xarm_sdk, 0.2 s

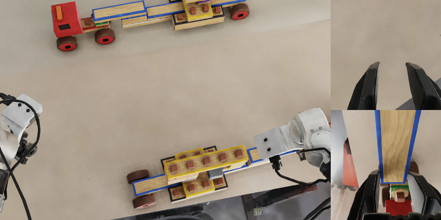R 244 -289 91, 3 -25 -97, 99 16 -1, 31. L 288 282 123, 13 -11 -99, -65 -76 0, 30. Camera 70 17 929, 31 -3 -95, -10 -100 0
right.set_servo_cartesian([244.3, -289.3, 91.2, -179.4, 14.3, 99.5])
right.set_gripper_position(327)
left.set_servo_cartesian([287.8, 281.6, 122.7, 180.0, -9.6, -40.2])
left.set_gripper_position(320)

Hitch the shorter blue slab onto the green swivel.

right.set_servo_cartesian([246.0, -288.4, 109.1, -179.9, 17.2, 99.8])
right.set_gripper_position(0)
left.set_servo_cartesian([287.9, 281.8, 122.6, 180.0, -9.6, -40.2])
left.set_gripper_position(309)
